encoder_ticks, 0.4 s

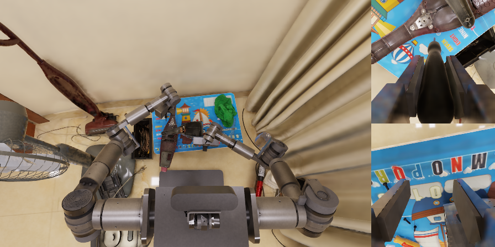R joints 140 -90 -156 -70 37 90 -117, 383 -82 54, 15 -2 -99, 8 100 0, 35. L joints -137 -96 152 -65 -37 100 68, 538 156 219, -4 8 -100, -81 58 8, 17. Camera 56 42 1448, 32 0 -95, -1 -100 0
3642,1025,272,1255,2467,3074,720,35,487,950,3778,1308,1624,3188,2822,17

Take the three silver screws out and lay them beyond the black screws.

3604,1129,323,1187,2476,3060,543,34,487,950,3778,1308,1624,3188,2822,0
